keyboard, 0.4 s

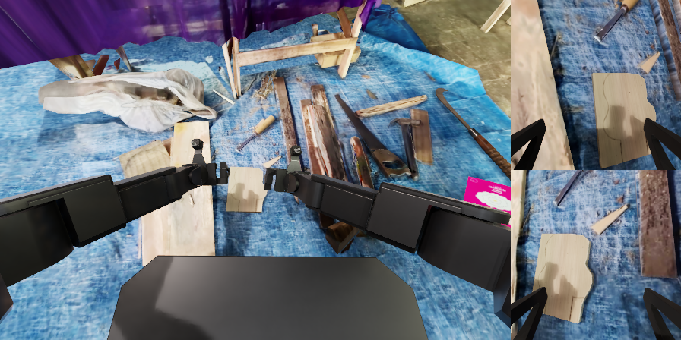R 83 665 350, -28 80 54, 95 29 6, 99. L -137 660 372, 30 78 54, 95 -29 -11, 99. Base. Camera 779, 0 87 50, 100 0 0

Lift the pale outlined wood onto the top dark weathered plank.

R> d4 f3 w1 l1 L> a2 f1 w1
